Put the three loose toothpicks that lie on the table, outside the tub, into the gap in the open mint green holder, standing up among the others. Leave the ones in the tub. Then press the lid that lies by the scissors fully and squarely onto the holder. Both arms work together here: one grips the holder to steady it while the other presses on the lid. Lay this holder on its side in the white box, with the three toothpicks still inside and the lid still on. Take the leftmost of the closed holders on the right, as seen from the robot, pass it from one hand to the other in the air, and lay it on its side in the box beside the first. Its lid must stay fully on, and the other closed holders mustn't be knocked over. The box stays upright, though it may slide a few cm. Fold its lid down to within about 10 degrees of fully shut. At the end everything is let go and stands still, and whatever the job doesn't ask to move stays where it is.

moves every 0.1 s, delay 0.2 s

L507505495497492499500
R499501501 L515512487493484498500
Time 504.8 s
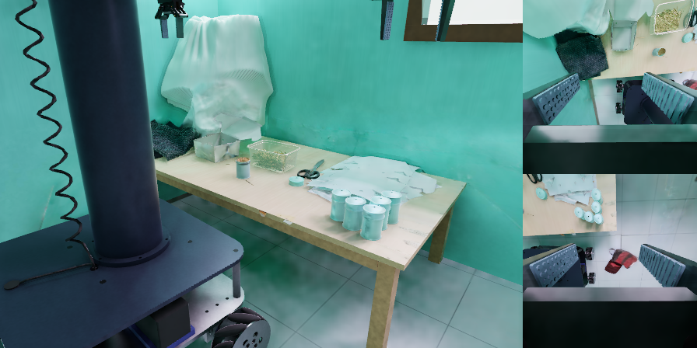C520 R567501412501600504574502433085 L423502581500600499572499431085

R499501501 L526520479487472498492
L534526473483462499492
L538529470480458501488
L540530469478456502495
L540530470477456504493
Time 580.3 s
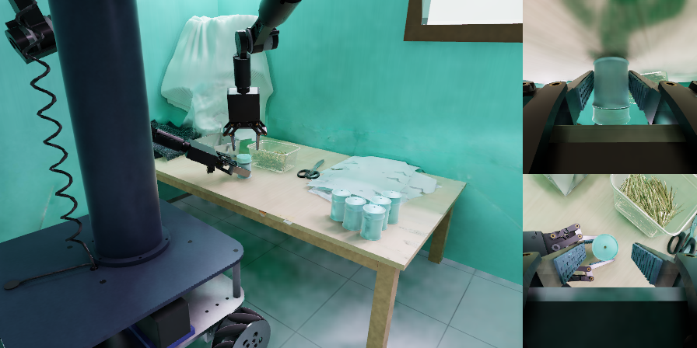C520 R494584525499594534600498509068 L489602532585546526471500596048

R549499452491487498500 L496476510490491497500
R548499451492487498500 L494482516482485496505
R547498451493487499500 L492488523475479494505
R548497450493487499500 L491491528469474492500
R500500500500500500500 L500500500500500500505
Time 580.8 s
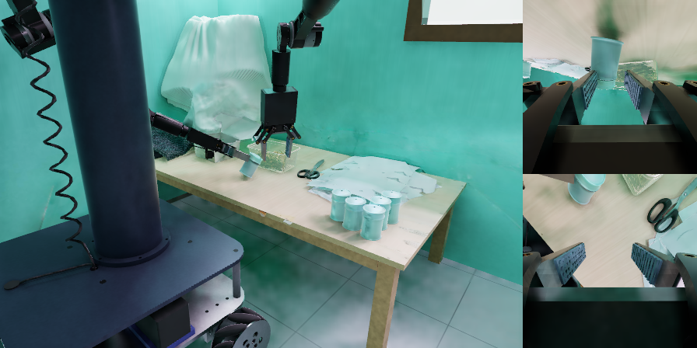C520 R518584501496598518593497536068 L487591537582548531453525585040

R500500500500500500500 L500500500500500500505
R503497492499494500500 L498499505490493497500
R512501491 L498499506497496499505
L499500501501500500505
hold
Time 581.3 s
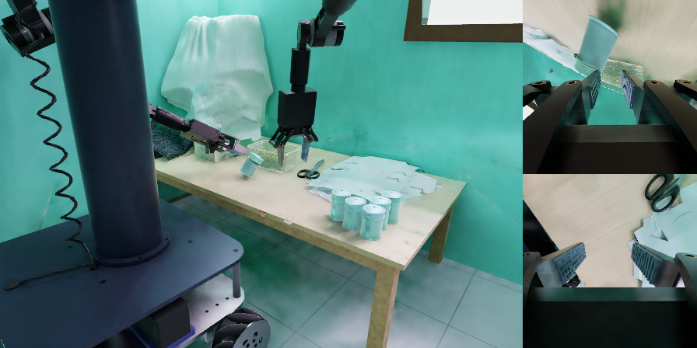C520 R524583495496599515591497540068 L486591541581549534446537575031

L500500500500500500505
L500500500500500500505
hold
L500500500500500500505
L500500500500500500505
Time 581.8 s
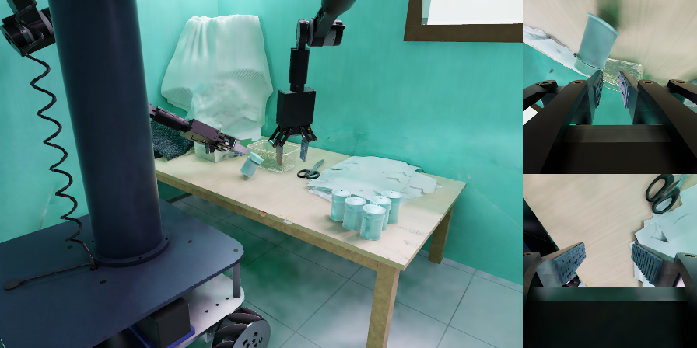C520 R524583496496599515591498540068 L486590541581548534446537576020

hold
L500500500500500500505
L500500501500500500505
hold
L500500500500500500505
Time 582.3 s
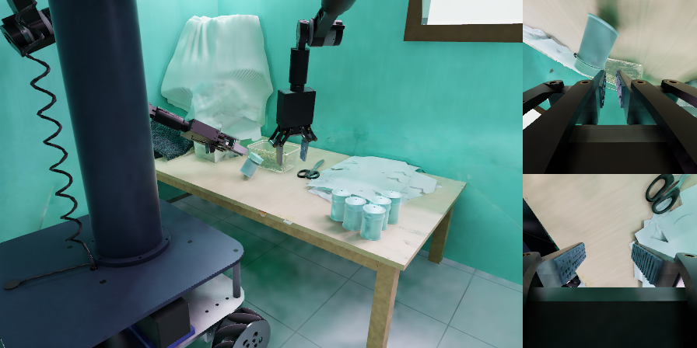C520 R524583496496599515591498540068 L486590541581548534446537576013

L500500500500500500505
hold
L500500500500500500505
L500500500500500500505
hold
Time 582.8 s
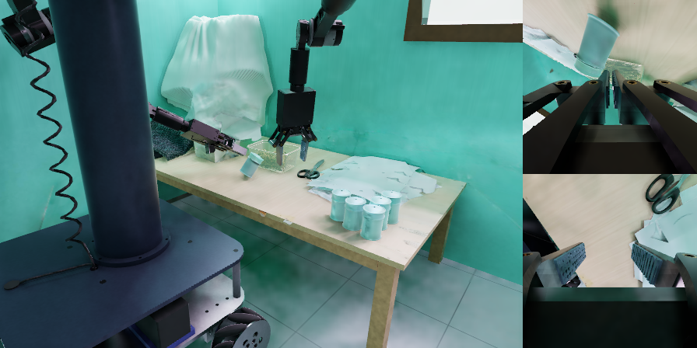C520 R524583496496599515591498540068 L486590541581548534446537576004

L500500500500500500505
L500500500500500500505
hold
R508499491499497500500 L497499500501502505520
R515498483498495500500 L493499499502504509520
R527497471497492499500 L492499497502507513533
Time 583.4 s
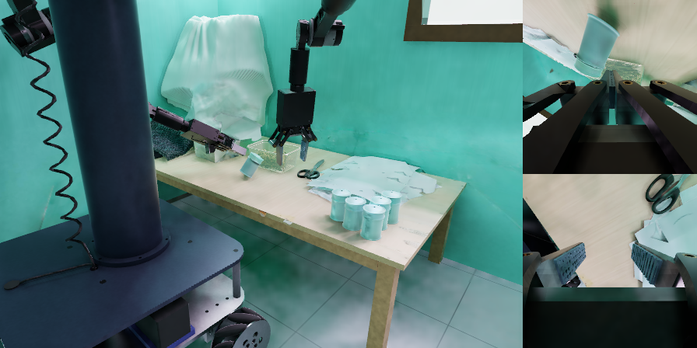C520 R523583495495599515590498543068 L485591541580551533446534577002

R537497461496489499500 L492500494503510517520
R543496454496489499500 L497502490503510519540
R544495452497489499500 L501506487503510520540
R540496455497490499500 L504507483502510519533
R535496460497491500500 L503507482502510518515
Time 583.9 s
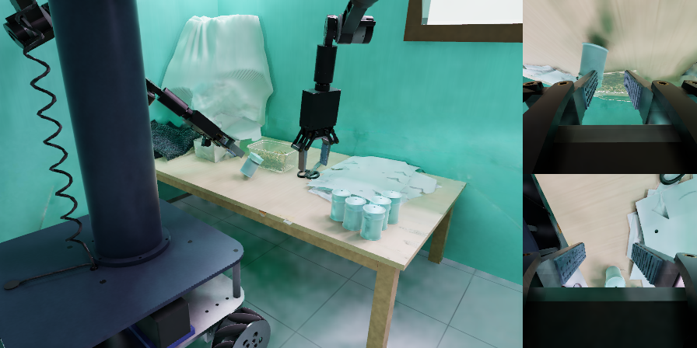C520 R540582478495600508581499558068 L482592538567570526453513587050

R524505474499494500500 L503505485501508514505
R514513485500498500500 L503503488501506510500
R506516493 L501502494501503505500
R501516498 L501500498
R499510500
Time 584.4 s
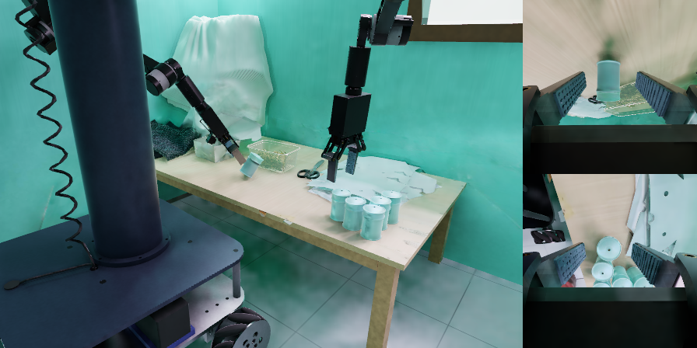C520 R554584463495600505574500567068 L484594531550584519466499594072

R499503500
hold
hold
L504506501499501502495
L509511503499502503495
L513513504499502502495
